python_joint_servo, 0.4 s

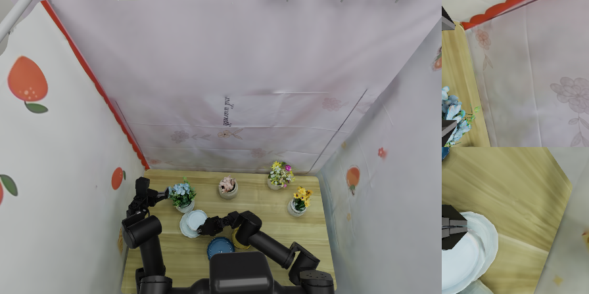R joints -19 -16 57 -96 21 17 55, 290 139 56, -10 72 -69, 92 33 21, 3. L joints -3 10 15 -134 -29 71 -58, 465 331 247, 80 -21 -56, -27 -96 -1, 107. Camera 59 47 1329, 49 -1 -87, -1 -100 1
right.servo_j([-0.339, -0.282, 0.999, -1.668, 0.371, 0.304, 0.962])
right.gripper.move(0.003)
left.servo_j([-0.045, 0.170, 0.267, -2.339, -0.513, 1.237, -1.018])
left.gripper.move(0.107)

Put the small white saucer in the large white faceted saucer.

right.servo_j([-0.373, -0.244, 1.067, -1.600, 0.349, 0.308, 0.898])
right.gripper.move(0.000)
